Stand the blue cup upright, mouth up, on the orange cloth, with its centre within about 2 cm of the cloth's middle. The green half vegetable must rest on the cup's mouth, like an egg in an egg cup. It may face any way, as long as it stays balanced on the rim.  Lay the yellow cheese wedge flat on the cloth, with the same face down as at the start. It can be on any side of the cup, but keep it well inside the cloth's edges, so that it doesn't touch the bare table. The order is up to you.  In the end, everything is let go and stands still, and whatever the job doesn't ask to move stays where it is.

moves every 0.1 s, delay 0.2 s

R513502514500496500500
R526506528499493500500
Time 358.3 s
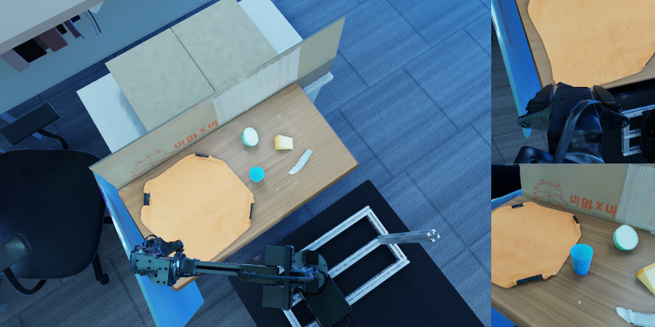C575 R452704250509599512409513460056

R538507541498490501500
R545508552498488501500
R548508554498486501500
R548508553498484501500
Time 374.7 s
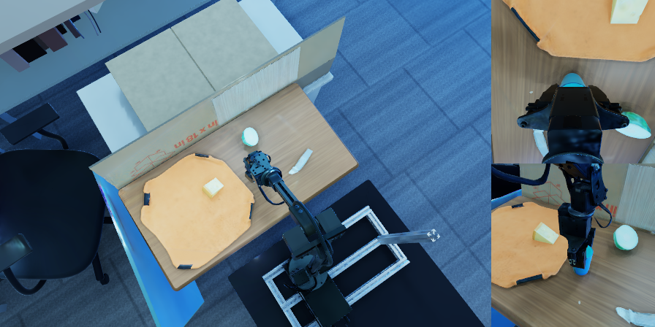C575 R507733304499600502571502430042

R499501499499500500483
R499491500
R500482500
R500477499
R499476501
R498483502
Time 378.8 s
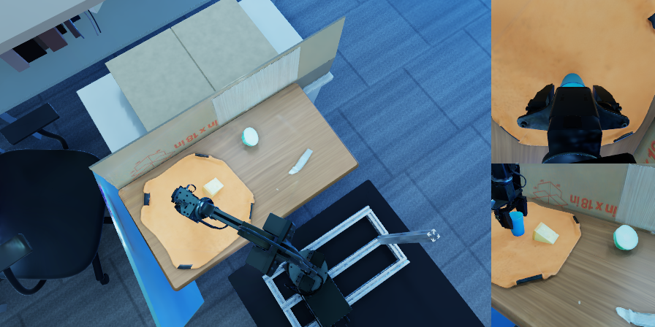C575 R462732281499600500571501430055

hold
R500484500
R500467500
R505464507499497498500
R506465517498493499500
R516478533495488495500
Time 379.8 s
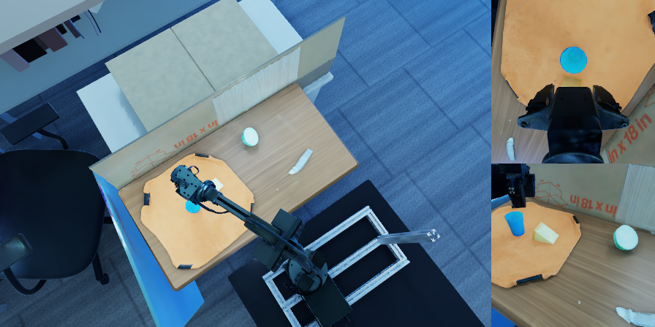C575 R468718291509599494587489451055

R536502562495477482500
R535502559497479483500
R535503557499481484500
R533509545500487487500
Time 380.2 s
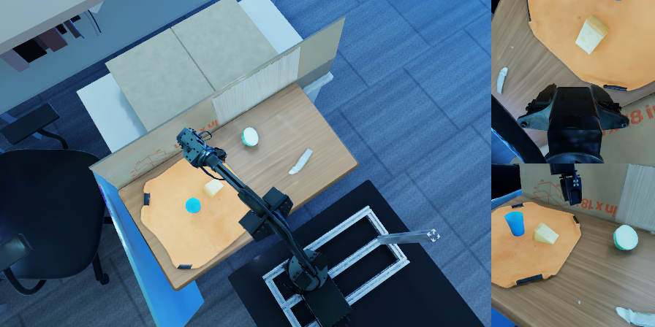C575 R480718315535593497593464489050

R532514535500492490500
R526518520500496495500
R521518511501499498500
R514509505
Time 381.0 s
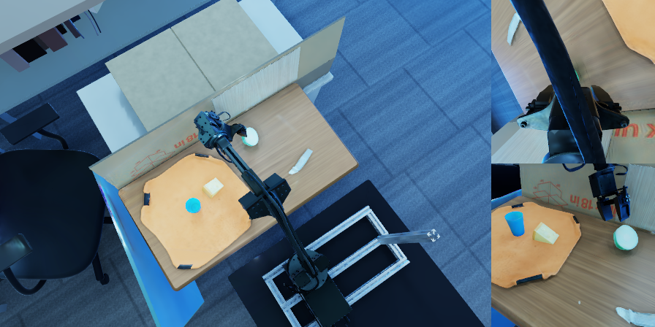C575 R494726333551586506585449509050

R505498503
R504498502
R503499502
hold
hold
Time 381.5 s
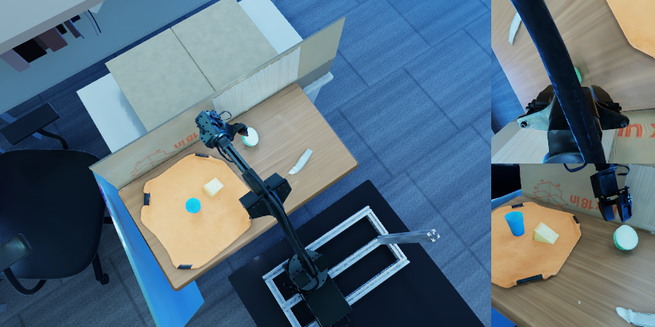C575 R495726333552585506585448508050

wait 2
R504507500
R509516500
R513520500
R513519501
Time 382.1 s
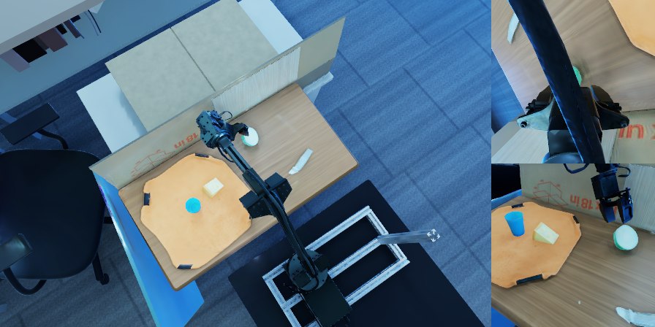C575 R496729334551586507585448509050

R510514500
R507511500
R504507500
R502505499
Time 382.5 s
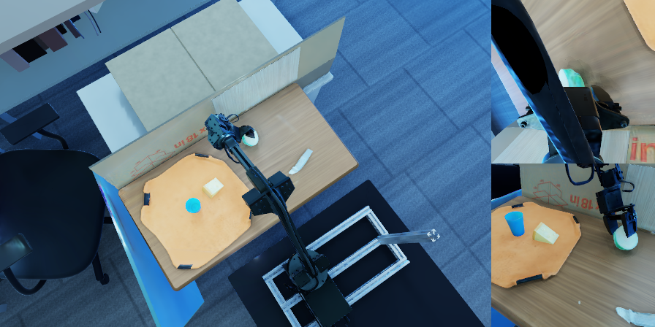C575 R500733334551586507585448508050

R500503499500501500494
R500503499500501500494
R500502499500500500488
R501502499500500500488
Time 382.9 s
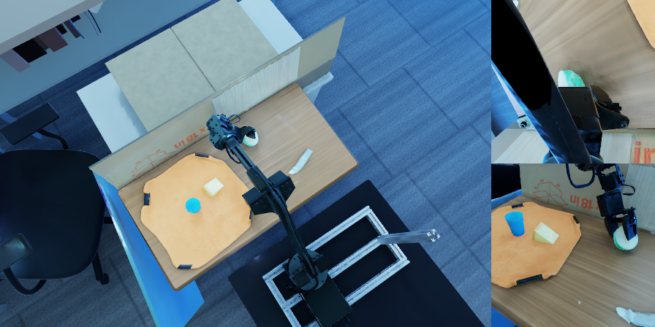C575 R501735335551586507585448508045

R500502499499500500488
R500501499499500500488
R500501499500500500488
R500500500500501500488
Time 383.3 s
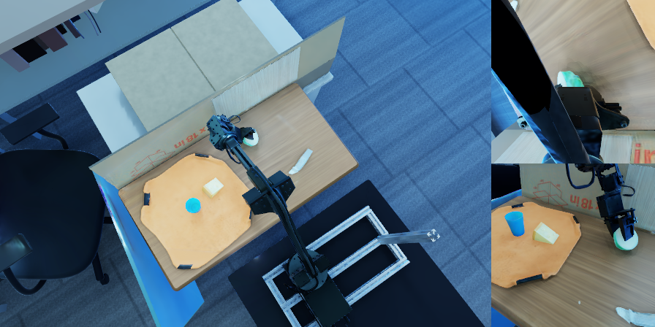C575 R501735334551586507585448508031

R500501500500501500488
R500500500500500500488
R500500499500500500494
R500500500500500500494
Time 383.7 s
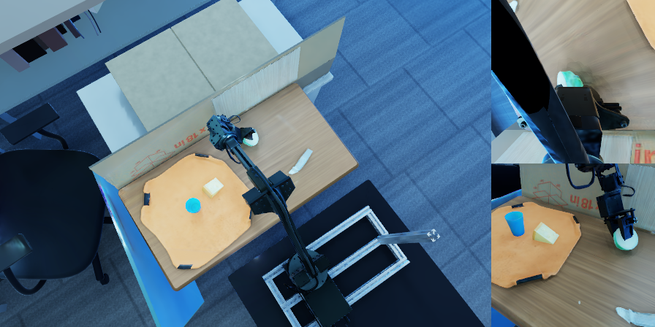C575 R501735334551586507585448508028

R500500500500500500494
R500501500500500500504
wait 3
R498486497
R497472495
R485470480
R473468467
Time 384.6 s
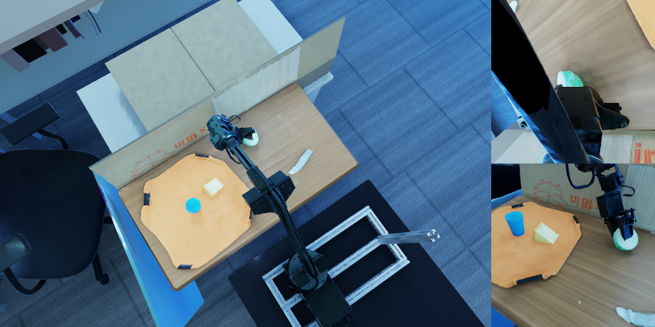C575 R501733334552585506585448507028

R460474453
R451478445499496500500
R451480442499496500500
R452480442500496500500
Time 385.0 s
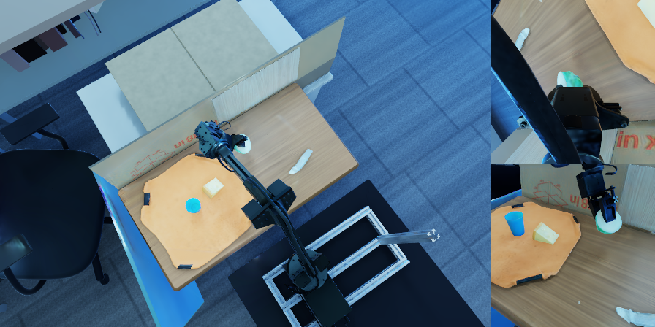C575 R493723322552585505585448504028

R454480442499497500500
R454481441499497500500
R456484445500496500500
R458485448500496500500
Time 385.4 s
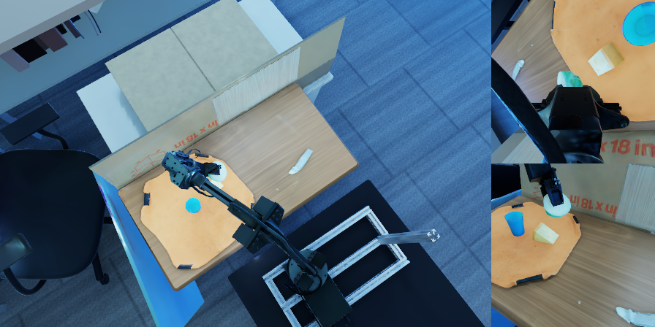C575 R474717298552585504585447505028

R468498459499497500500
R477511469
R488518482
R495519493
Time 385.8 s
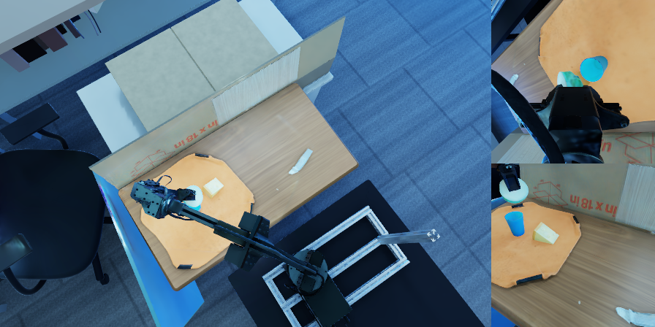C575 R462713283551586505586449506028

R497510496
R498503496
R498501496
R498500497
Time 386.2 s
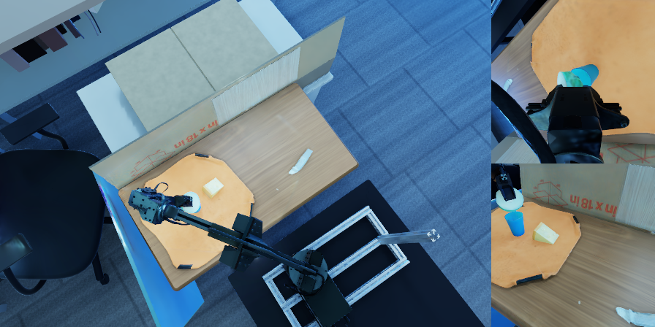C575 R460718281552586505585448507028

R498500496
R498500496
R499501497
R499500498
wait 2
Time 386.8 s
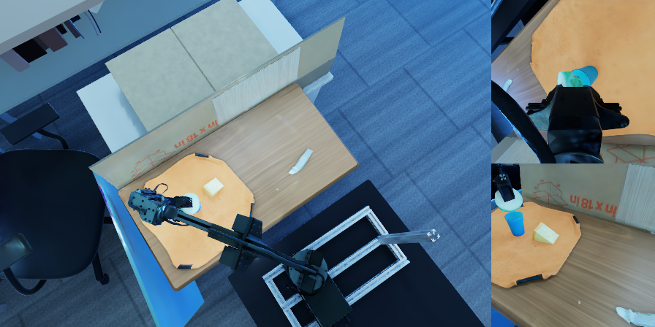C575 R460718280552586505585448508029

hold
R500505501
R500509502
R501510502
R501509502
R501506501
